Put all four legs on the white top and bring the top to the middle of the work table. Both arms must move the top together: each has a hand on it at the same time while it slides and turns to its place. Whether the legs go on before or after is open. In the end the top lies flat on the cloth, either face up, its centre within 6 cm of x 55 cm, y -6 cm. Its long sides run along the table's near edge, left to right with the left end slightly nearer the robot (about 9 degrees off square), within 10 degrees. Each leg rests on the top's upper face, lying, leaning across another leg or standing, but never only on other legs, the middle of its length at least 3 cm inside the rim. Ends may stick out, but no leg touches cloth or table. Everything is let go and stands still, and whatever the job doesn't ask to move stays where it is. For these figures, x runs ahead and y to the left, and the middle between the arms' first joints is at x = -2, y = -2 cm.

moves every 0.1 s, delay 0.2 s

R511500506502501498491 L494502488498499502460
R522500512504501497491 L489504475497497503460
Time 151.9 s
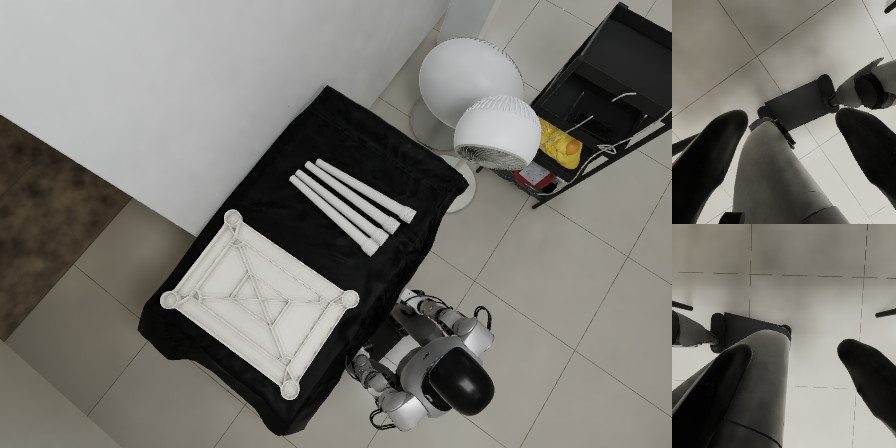C575 R567916279462589524554501584070e591831259 L516915238490591541594495533069e529830208

R533499517505501495500 L483505460494497504460
R536497520506501495500 L480505455492497504464
R532494518508500498500 L477503450490497505477
R528491515509499501500 L478502445489497505500
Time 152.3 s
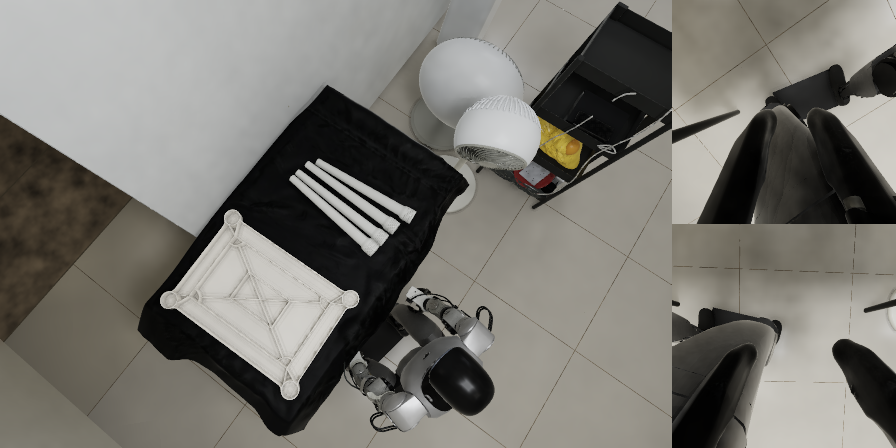C575 R577916284467590528555494583062e594831259 L510916225485593533593502537004e528830204

R519488512510498504500 L486502440488497503500
R511487511510497506500 L495502438488497501500
R505486508509497507500 L509504438487497498500
R504485507509496507500 L515503445489497497500
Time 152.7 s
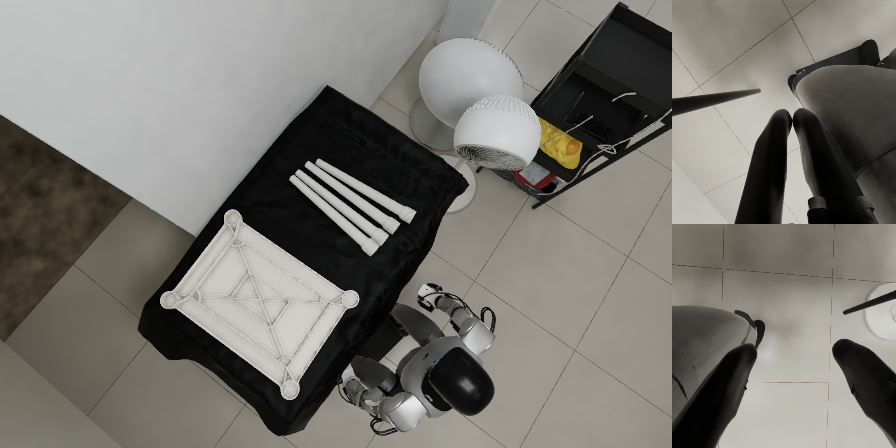C575 R585913287464586537554487583062e600831258 L505917204480596519591511540000e527829197

R502483506509496508500 L514500459495499498500
R501482506509496508500 L509497470500501501500
R500480506510496508500 L504494484505503503500
R500479506511495507500 L500492494507504505500
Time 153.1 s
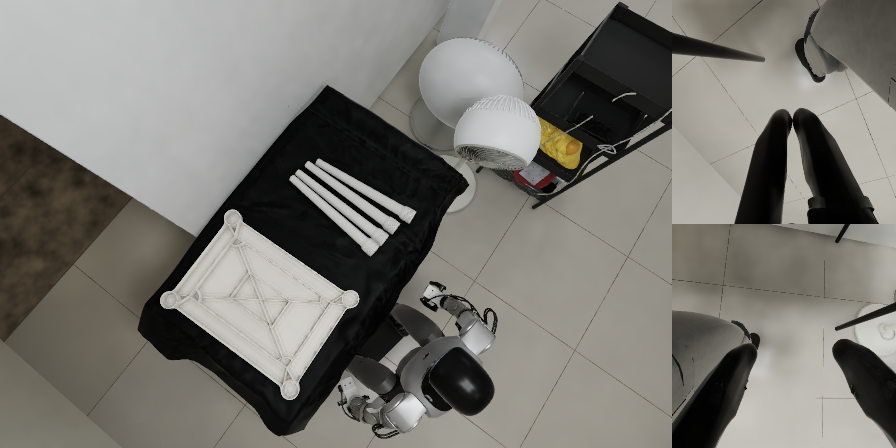C575 R586908289456579543552484584062e604830256 L509917189481598511591513540000e529829191

R499479507510496506500 L497490498508504505500
R498480507509496504500 L496489499508504505500
R496474508509496503500 L495488499508504505500
R495468510511496502500 L496487501509505506500
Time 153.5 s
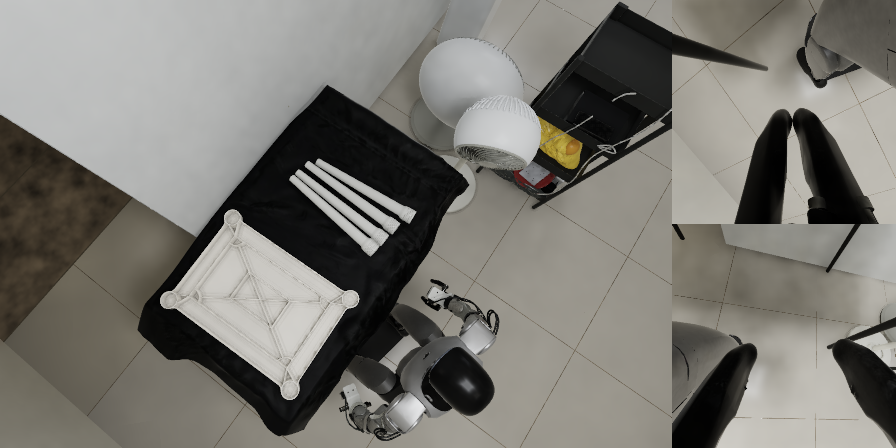C575 R586902290447570549550479584062e609829252 L509915187477595520592514537000e531828185

R489454514504506506500 L496485500509505506500
R484443519496515510500 L497484499509505506500
R478430525492519512500 L497483496507506506500
R474424528493518512500 L496482498507506507500
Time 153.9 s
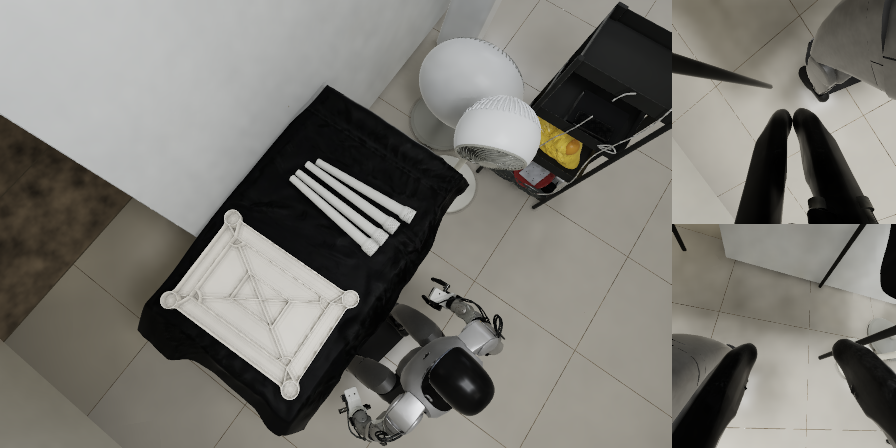C575 R583888292446565554554478581062e617826242 L507910188472590533593517533000e533827181

R469423527496512508500 L495481499506507507500
R467426525499508504500 L495480500505507507500
R462433525501503501500 L493475500502509508500
R459439525501501500500 L492470500500510509500
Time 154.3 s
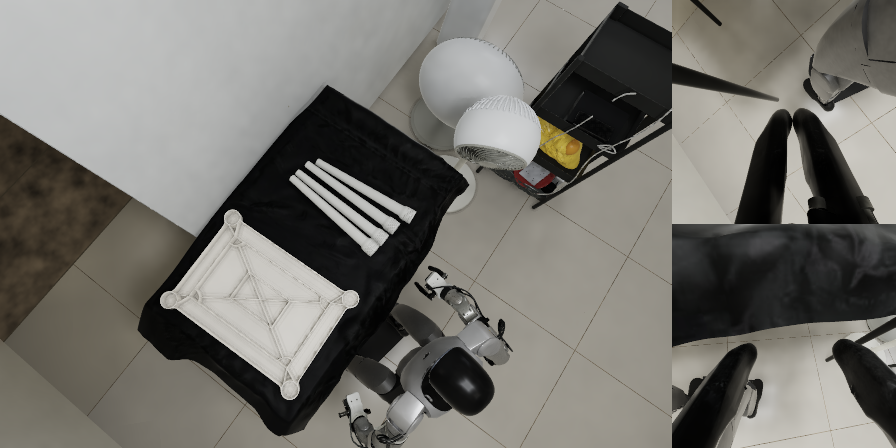C575 R571862303448561559569489572062e617825241 L506903188468585542594522526000e536823174

R452456526500497499500 L490466502504498505500
R447471525499494498500 L490464504509486500500
R441490525498490498500 L487460503514475497500
R438502525497488499500 L485457502516471496500
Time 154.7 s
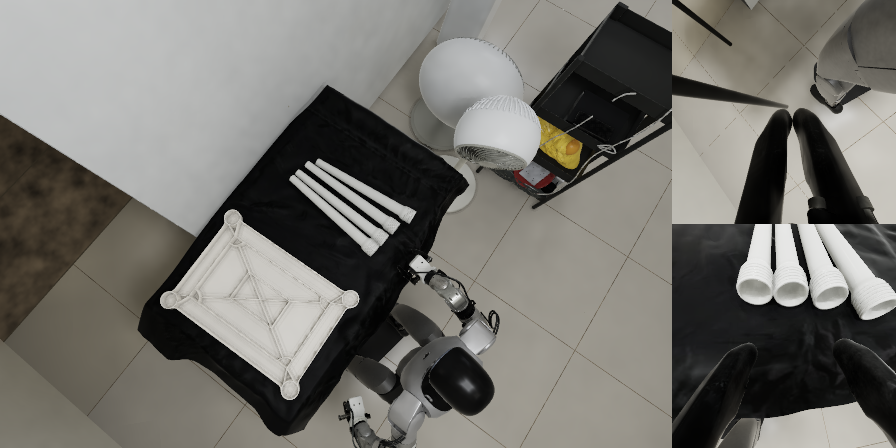C575 R551842314443557559566488574062e604829259 L505893188464581546593526526000e543817166

R444507523498488500500 L481449504517470496500
R451505521499490501500 L477441506517470496500
R467502516500493500500 L470432514515478497500
R477500512500495501500 L464427521512486499500
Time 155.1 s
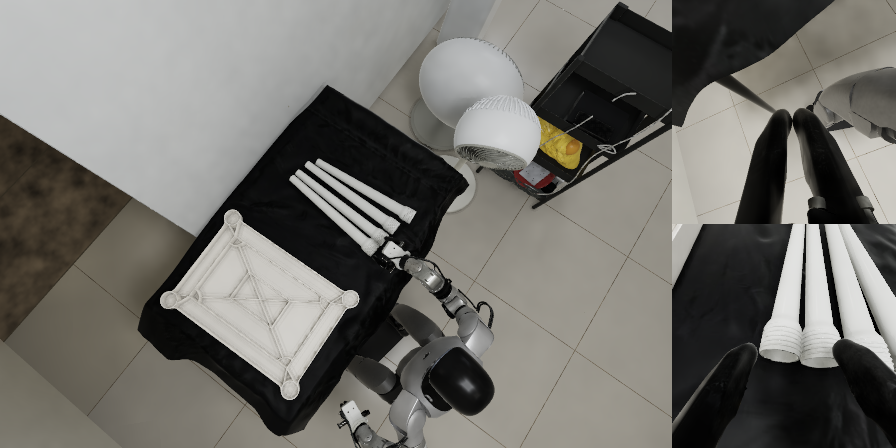C575 R530843322436559549554490583062e591825273 L500877190453575546579512561000e550810161

R489497507 L465434521508494501500
R496494506 L470443519505497501500
R498492505503501501500 L479460511503498501500
R498491505503501501500 L485470507
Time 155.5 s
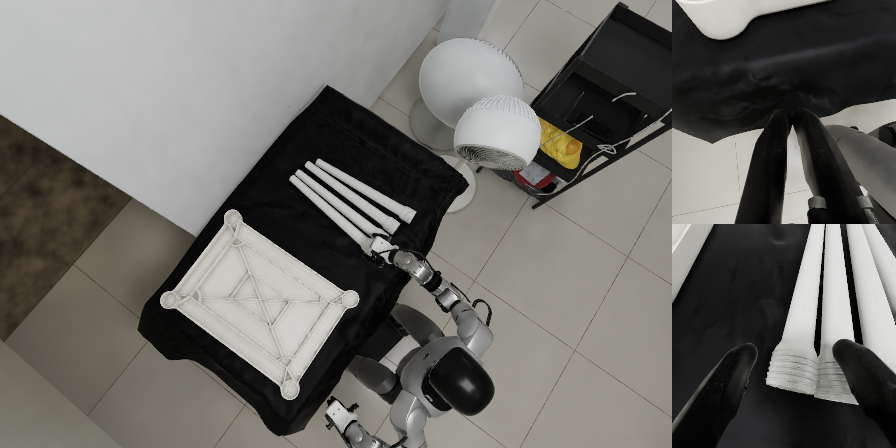C575 R524845324434560545550491586062e587823276 L489855198448570550572503570000e550804157

R499491505503501502500 L491484500
R498491504 L495490498
R499492504 L497495497
R500494503 L497495497
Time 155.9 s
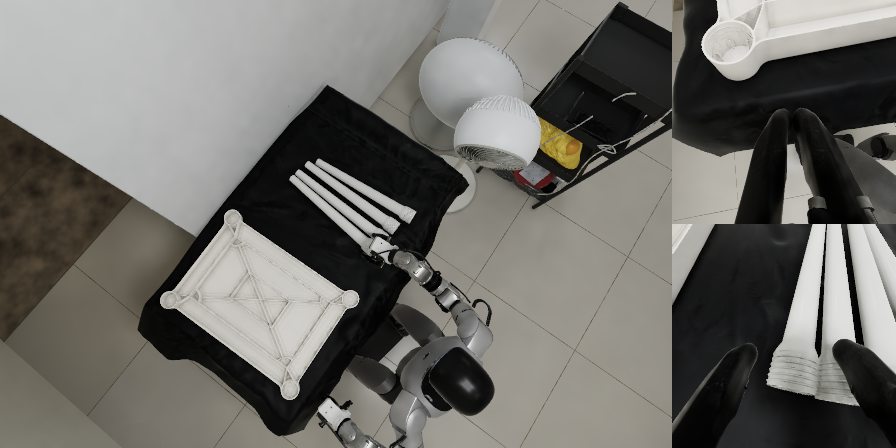C575 R524845324434560545550491586062e586823276 L486849201448569551571501570000e546803156

R499496502 L497496496
R500498501 L497495497
R500499501 L498497498
L499498498
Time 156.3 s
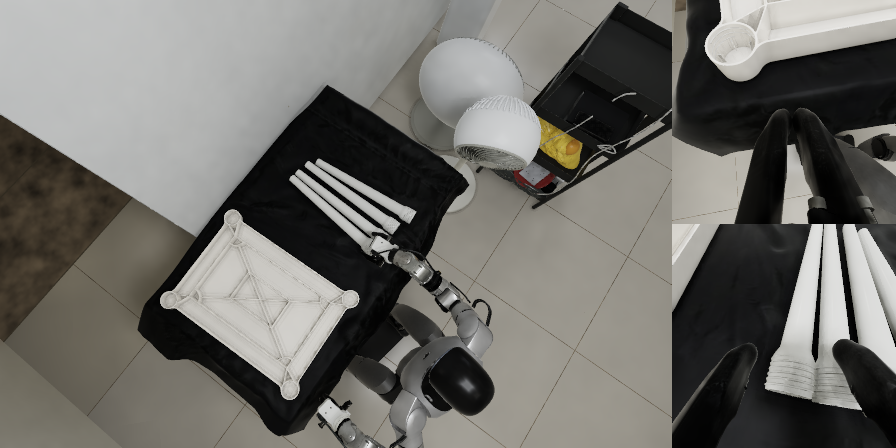C575 R524843325433558546551490586062e586823276 L485848200447568551571502571000e546802156

hold
hold
hold
hold
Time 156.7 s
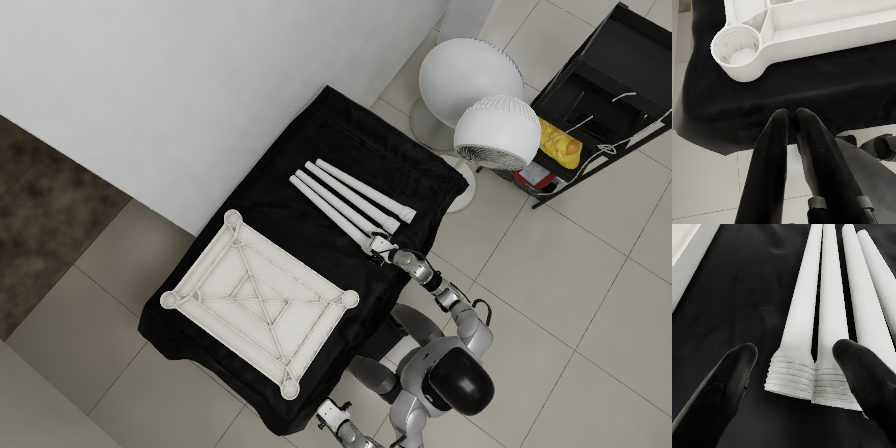C575 R524843325433558546551490586062e587822277 L485847200447568550571503571000e546802156

Re509493510
Re518485519
R496502494497498500500e521478524
R495504492496498501500e518474523
R500505496e518469523
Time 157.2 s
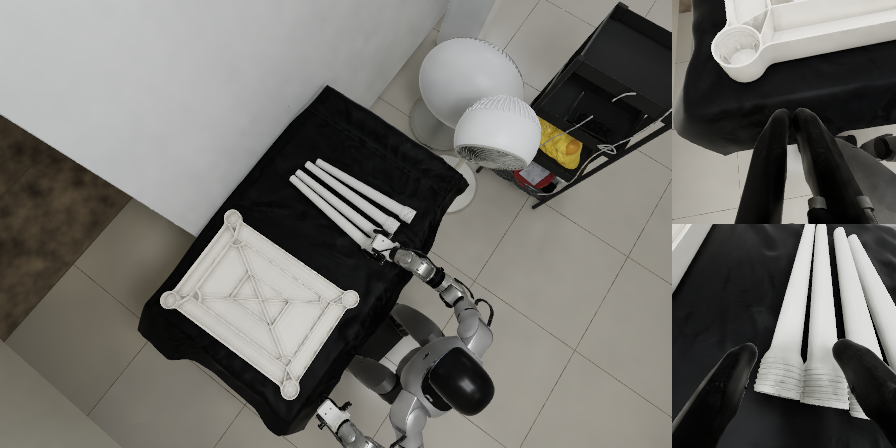C575 R524842326433557548551488585062e591818282 L485847200447568550571503571000e546802156

R506505502e516464523
R509505505499504498500e512460522
R513507508499507498500
R515508511498508498500
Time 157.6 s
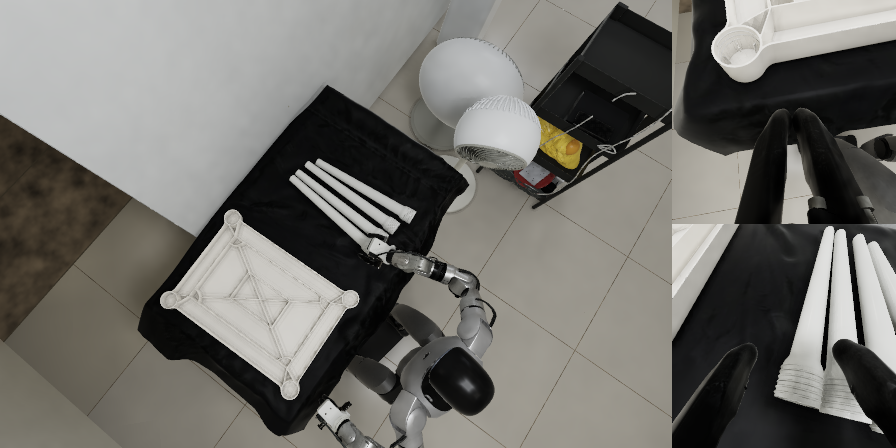C575 R520841322429556542545490589062e594810288 L485847200447568550571503571000e546802156

R514503513499507498500
R510498513501505499500
R506498508501504499500
R503500503
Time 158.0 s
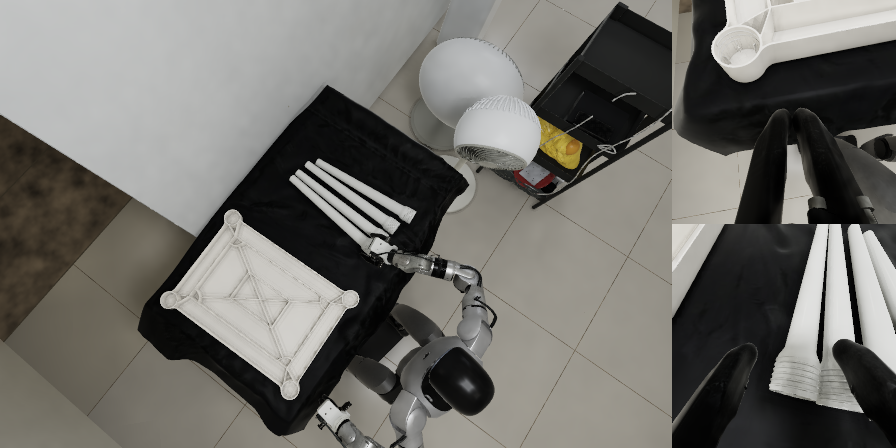C575 R523843324433558546550489586062e596806290 L485847200447568550571503571000e546802156

R502500501
hold
hold
hold
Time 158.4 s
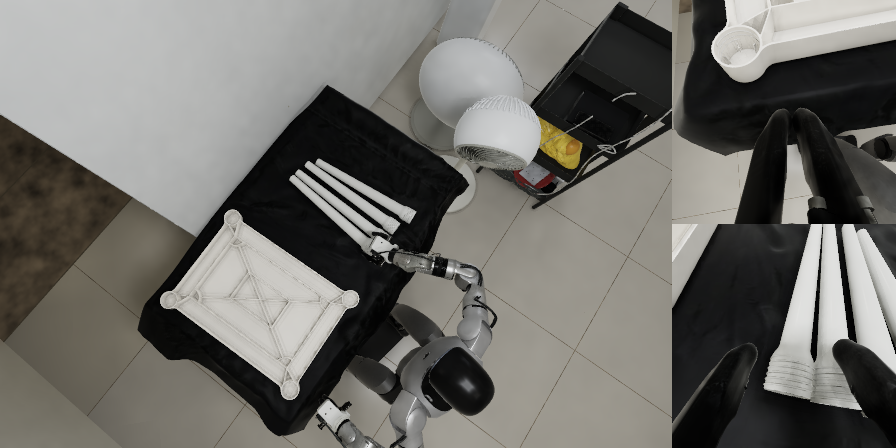C575 R524843325434559546551490586062e596805291 L485847200447568550571503571000e546802156

hold
R499504501500505500500
R497509500500510500500
R496516500500516501500
R497520501500521500500
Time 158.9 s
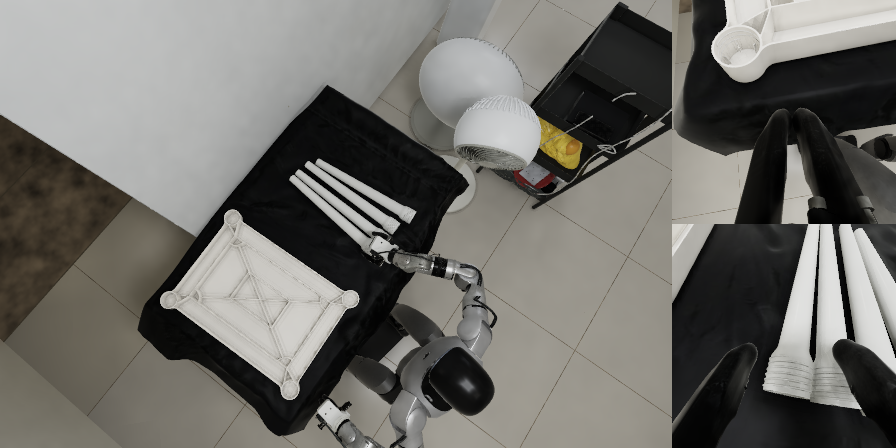C575 R523844324436558550555489583062e594806290 L485847200447568550571503571000e546802156

R498524501500516500500
R499528501500510500500
R501528501501505499500
R499528496
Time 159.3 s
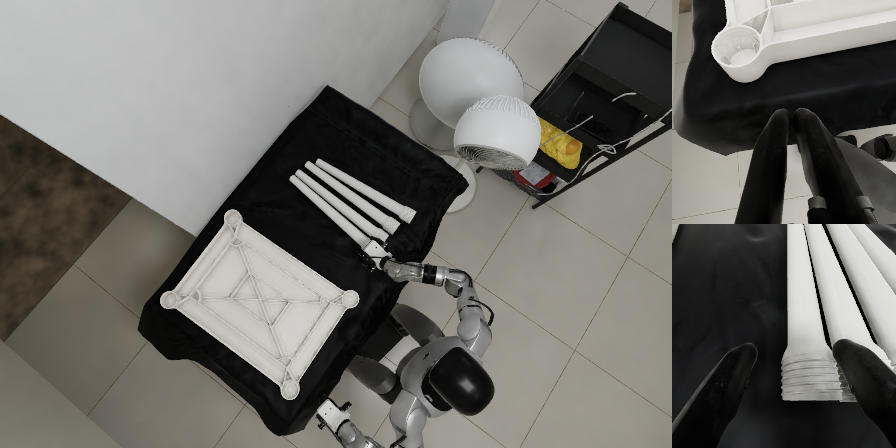C575 R522851325446557562571491570062e589812287 L485847200447568550571503571000e546802156

R500524492499498497500
R501512497
R500504499501499499460
R499504498501499499460
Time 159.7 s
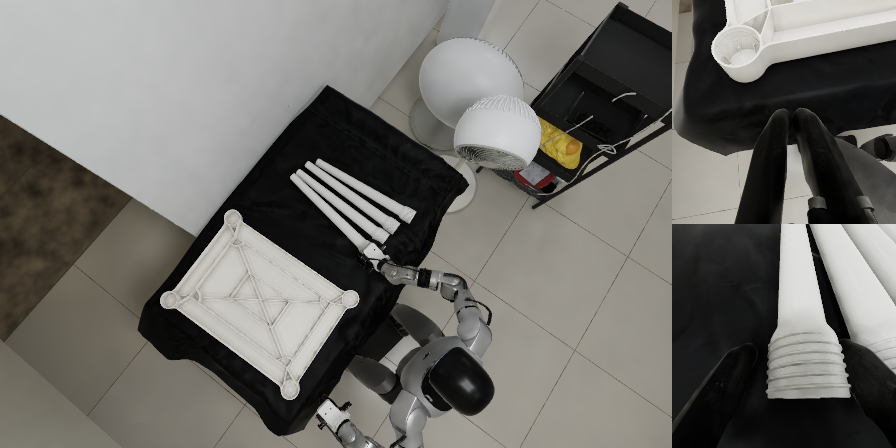C575 R521858324448558562572490569062e586815284 L485847200447568550571503571000e546802156

R499504497501499499460
R500503497501498499460
R500503497500498499460
R499486496501496500490
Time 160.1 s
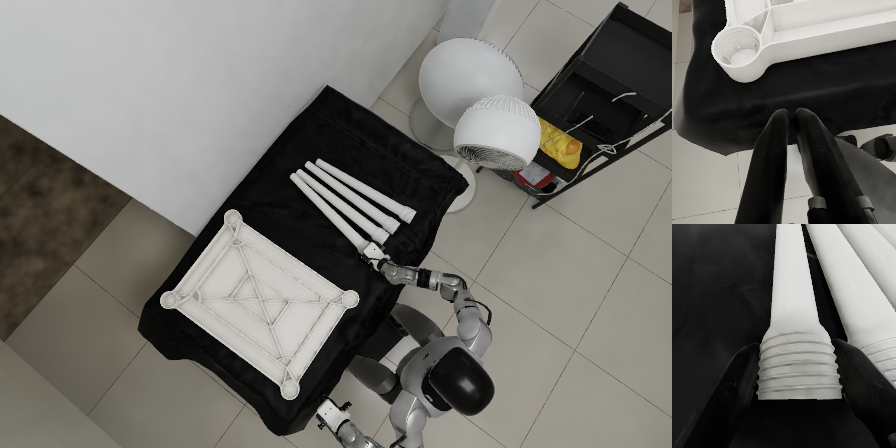C575 R521858324448558563572490569050e586815284 L485847200447568550571503571000e546802156

R497470495502495501490
R485455483502491503490
R472448474502488505490
R471457474502488504490
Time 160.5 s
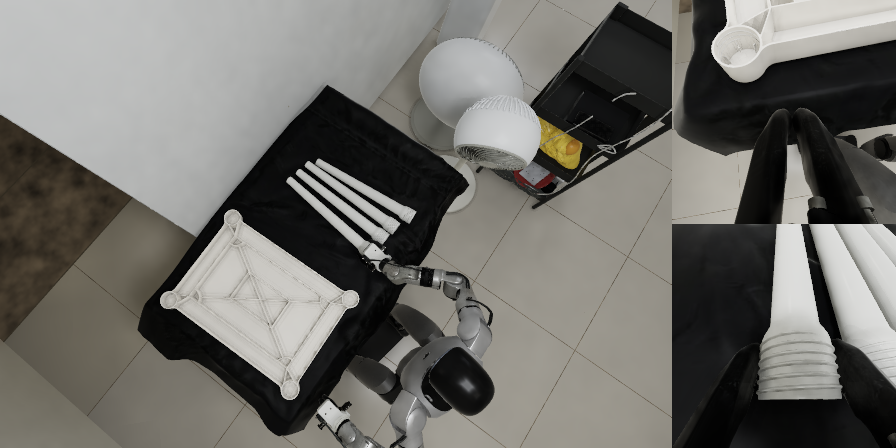C575 R521852322444557560566487574050e588813286 L485847200447568550571503571000e546802156

R478470479501491503490
R489483490501497502490
R494489496
R497492501
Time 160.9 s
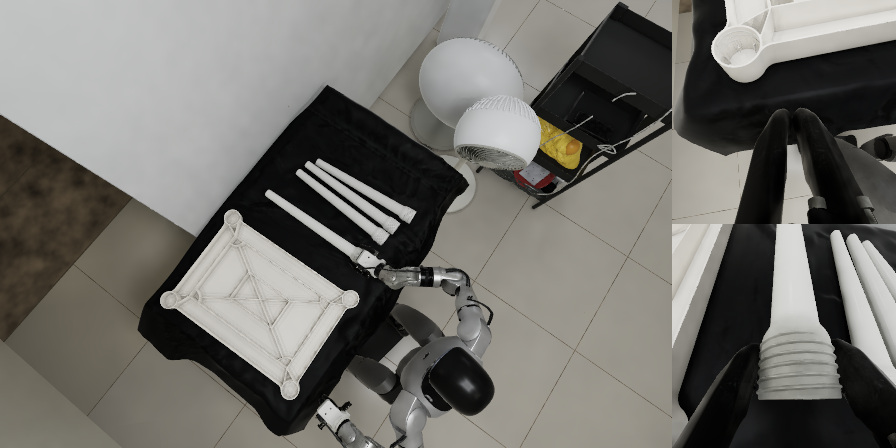C575 R513841314436555553557487581050e587809288 L485847200447568550571503571000e546802156

R497492502
R497492502
R497492502
R497493502
R498495502
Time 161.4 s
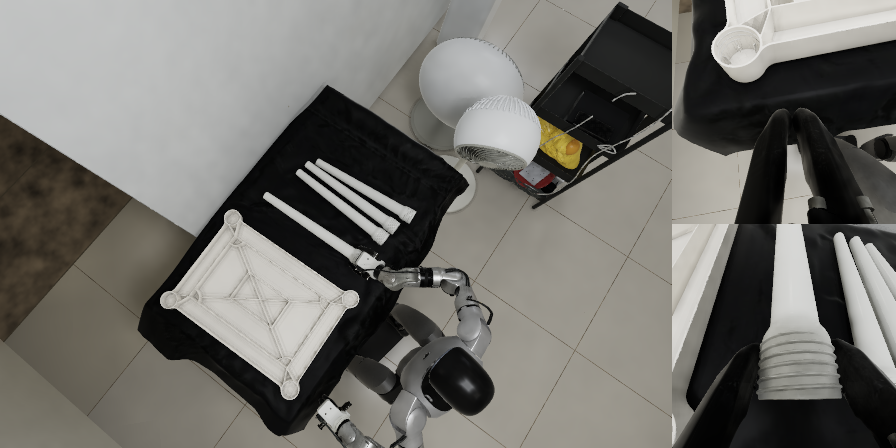C575 R512841314436555554557487581050e586809288 L485847200447568550571503571000e546802156

R499497501
hold
hold
hold
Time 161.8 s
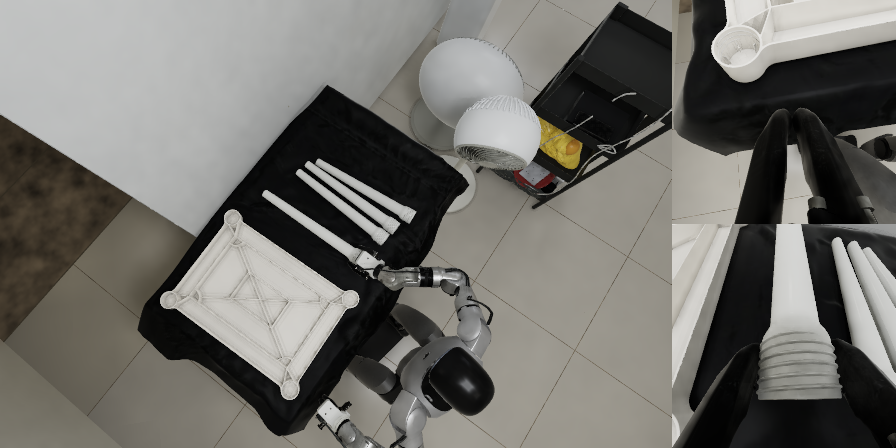C575 R512839314435554554557488581050e586809289 L485847200447568550571503571000e546802156

hold
R494500490498494500490
R488501481497488500490
R480502466495480501490
R475505455494475500490
R471506446493472501490
R471506444494472501490
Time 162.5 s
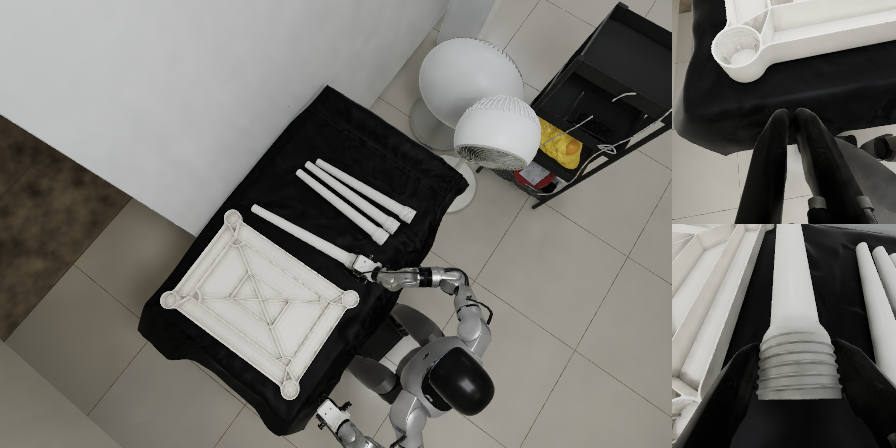C575 R505839304425555537541494591050e583808289 L485847200447568550571503571000e546802156

R473507442494473500490
R473506439494473500490
R475507435494475500490
R478508434495478500490
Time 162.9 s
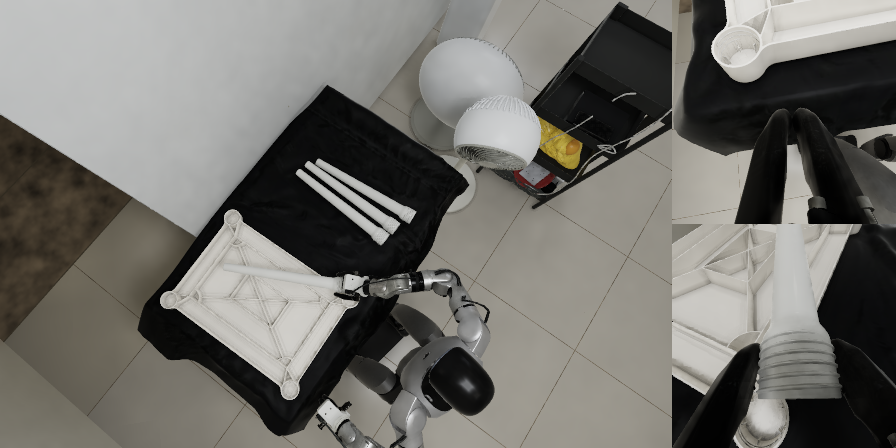C575 R495839285417554508511502599050e577808287 L485847200447568550571503571000e546802156

R482507433497483500490
R484506434498487500490
R488512443499490499490
R490519453500492497490
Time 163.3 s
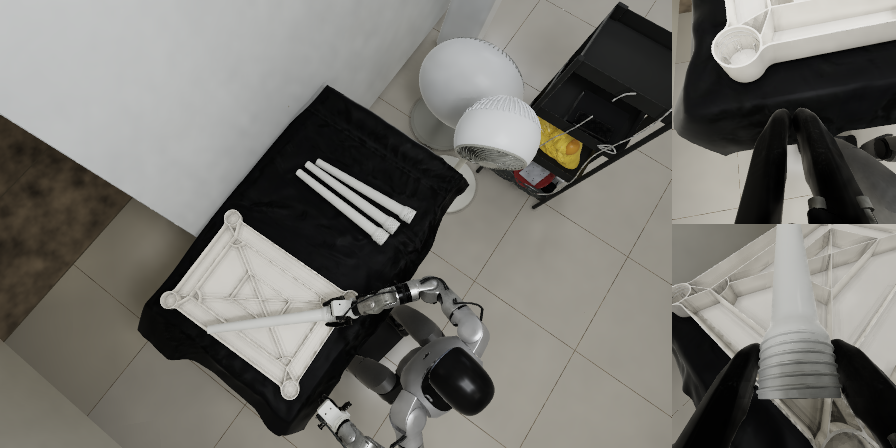C575 R486840257417553481483510598050e566809280 L485847200447568550571503571000e546802156

R495525475501496496490
R499528490502498495490
R501519499502499497514
R502511498502499498512
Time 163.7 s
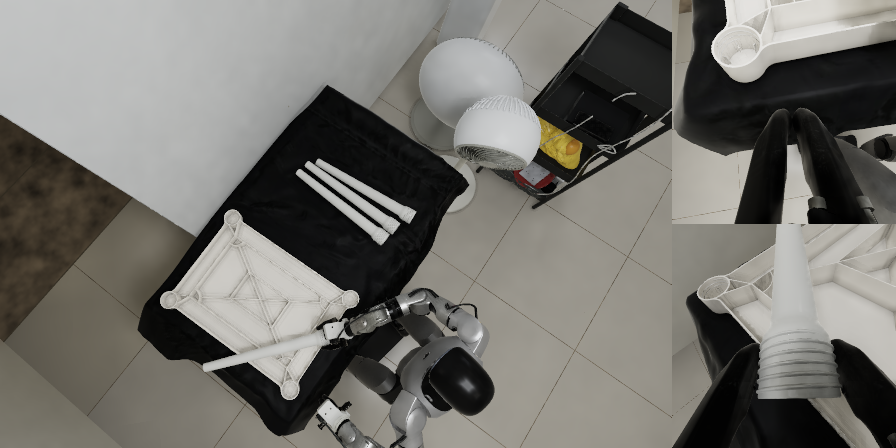C575 R483846246420555475478511597050e560811273 L485847200447568550571503571000e546802156

R503506496501499499509
R504507497
R504506496
R504506496
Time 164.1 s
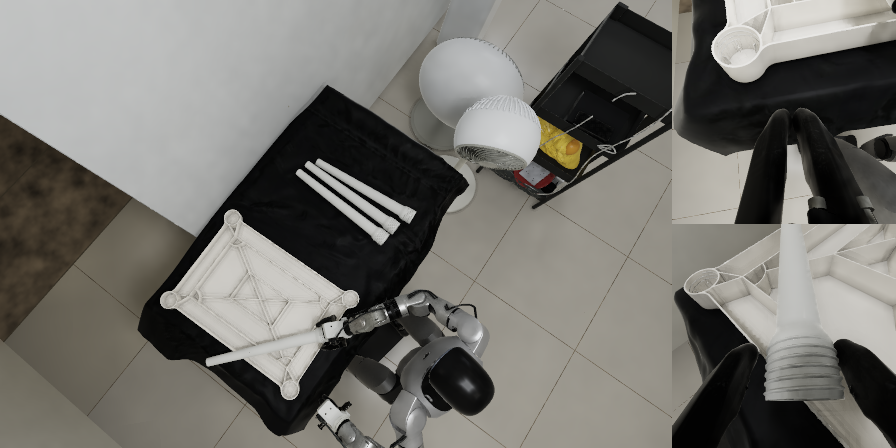C575 R482847246420555476478511597060e560811272 L485847200447568550571503571000e546802156

R503505497
R502504498
R501502499
hold
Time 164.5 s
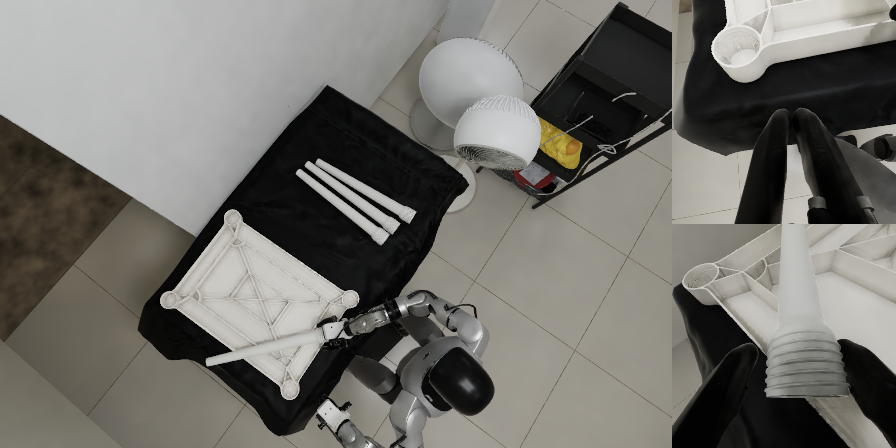C575 R483849246421556476478510597060e560812272 L485847200447568550571503571000e546802156

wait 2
R500485501
R499469501
R509461519499505500500
R520464538500511499500
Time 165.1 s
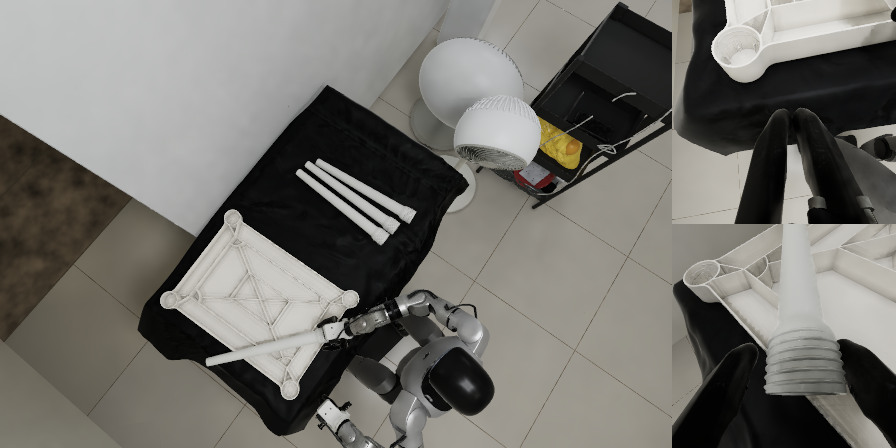C575 R483845246421557476477508597060e562811274 L485847200447568550571503571000e546802156

R531477558502517499500
R536487562502519499500
R538492568503521500500
R537492569504522501500
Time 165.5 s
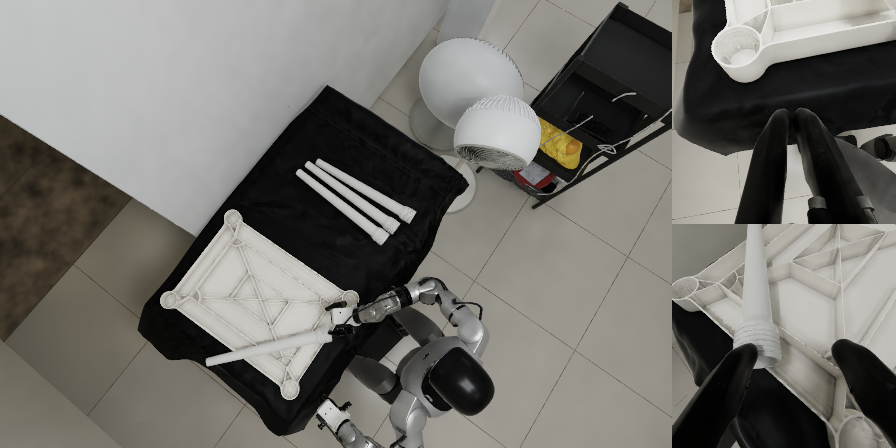C575 R493838265420560493496506600060e571808283 L485847200447568550571503571000e546802156

R537493570504522501500
R536494571504522501500
R536496573504522501500
R536499574504522501500
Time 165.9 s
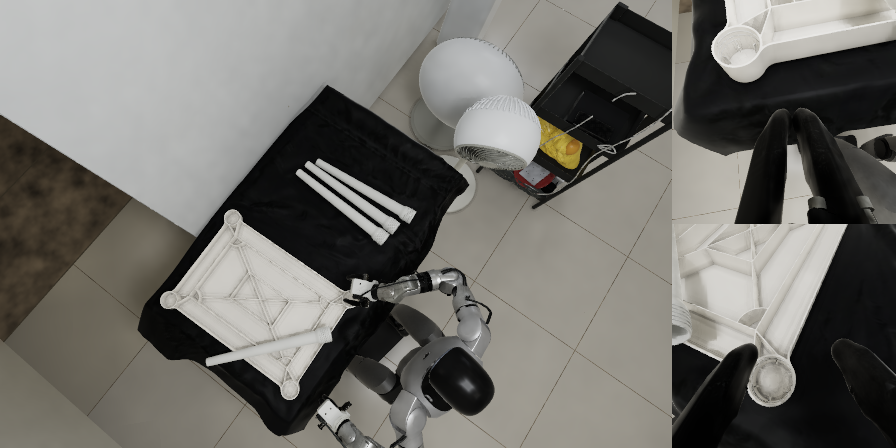C575 R507839288423561516520500598060e584808289 L485847200447568550571503571000e546802156

R537502576505523501500
R537504579506524501500
R534503571506521501500
R531502564506519501500
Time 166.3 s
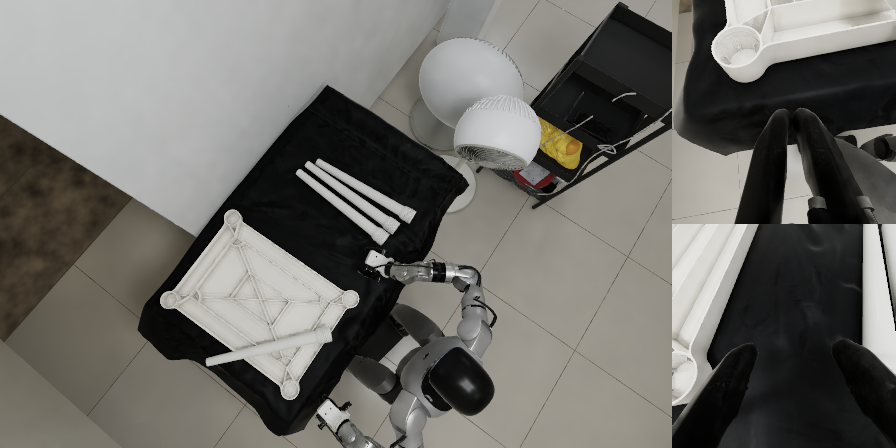C575 R521841313432562539546494589060e595806290 L485847200447568550571503571000e546802156

R523500547504513501500
R517498534503510501500
R510496520503506501500
R505494512503503501500
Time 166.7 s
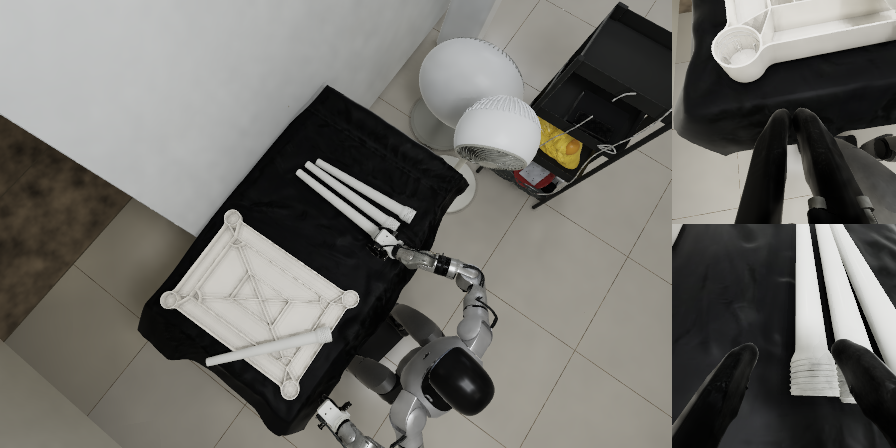C575 R530844332441560554562491578060e597805290 L485847200447568550571503571000e546802156

R503494508
R503495506
R503494507
R503494506
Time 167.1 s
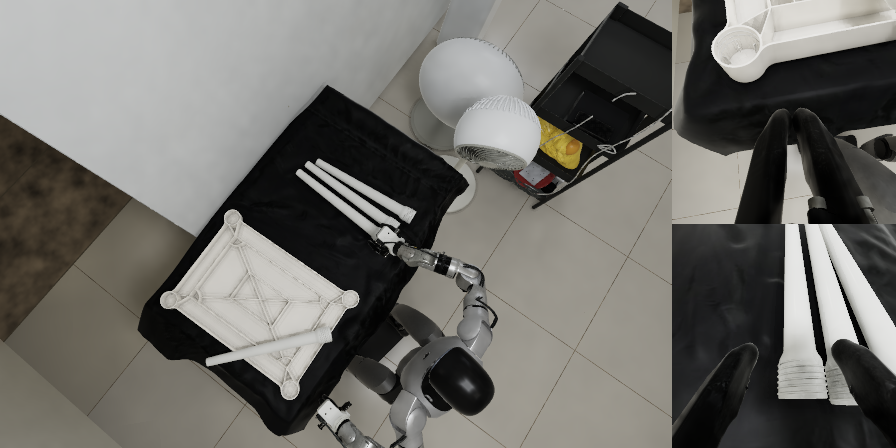C575 R531844333442559556563490577060e597805290 L485847200447568550571503571000e546802156

R502496505
R501496504
R500498502
hold
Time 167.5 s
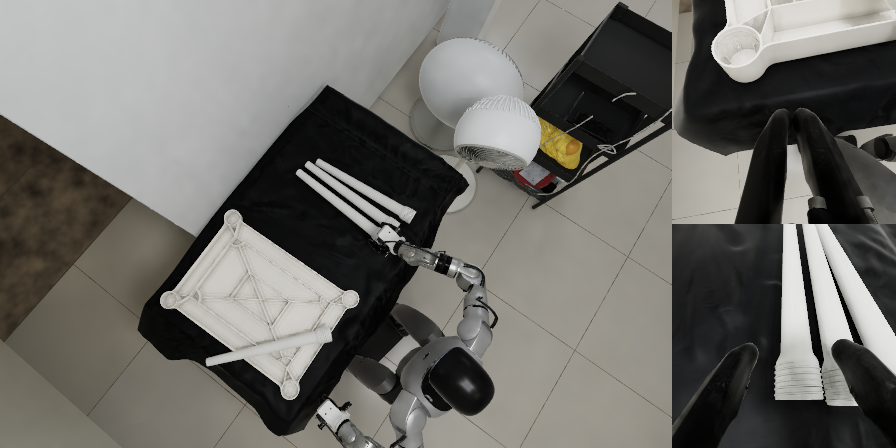C575 R531843335442558556564490576060e597805290 L485847200447568550571503571000e546802156

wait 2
R501512500500502500500
R502525500500503500500
R501534499500503500500
R500536497
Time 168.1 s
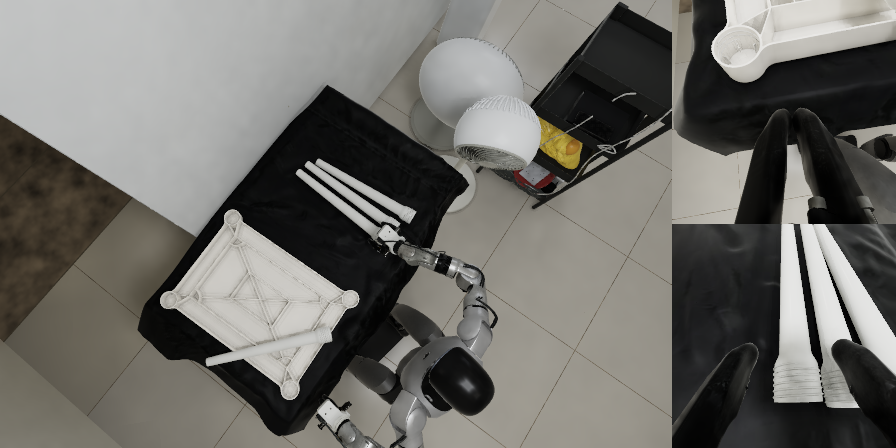C575 R531846335442558558565490575060e596807290 L485847200447568550571503571000e546802156

R499531496
R499526496
R500520494
R501513495
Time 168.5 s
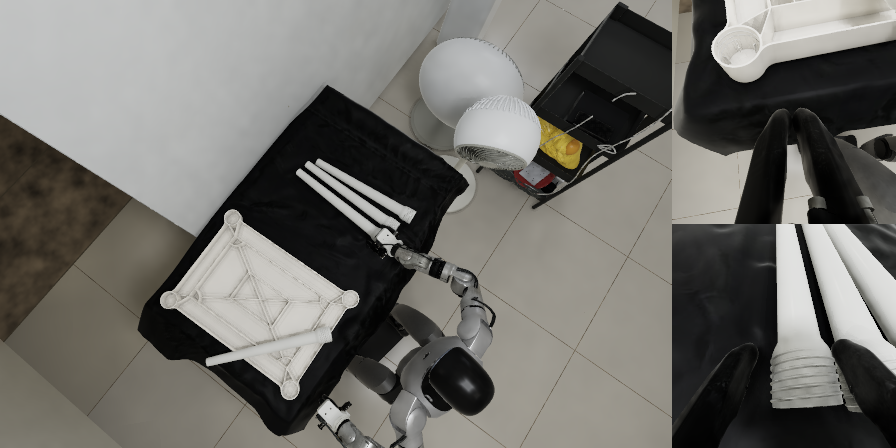C575 R531856335444557560567490573060e594811287 L485847200447568550571503571000e546802156

R501508496499499498460
R500506496499499499460
R499505496499499499460
R499505495499499499460
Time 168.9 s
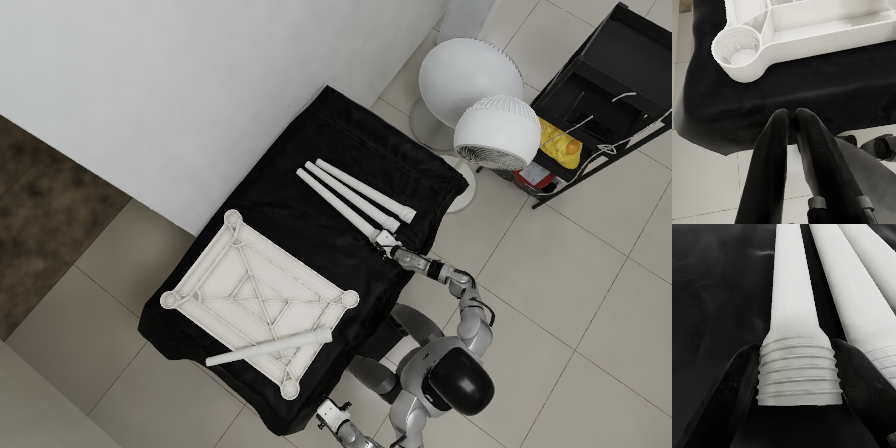C575 R531858334444557560567490573049e593813287 L485847200447568550571503571000e546802156

R500505495499499499460
R498488494500497500490
R497471493501495501490
R486457481501490503490
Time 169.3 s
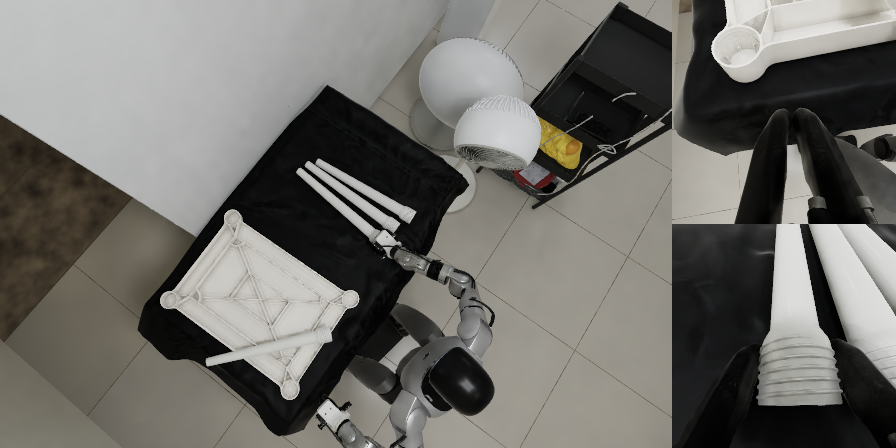C575 R531858334444557560567489574050e593812287 L485847200447568550571503571000e546802156

R474450473502488504490
R471457472502488504490
R477469477501491503490
R489483489501496502490
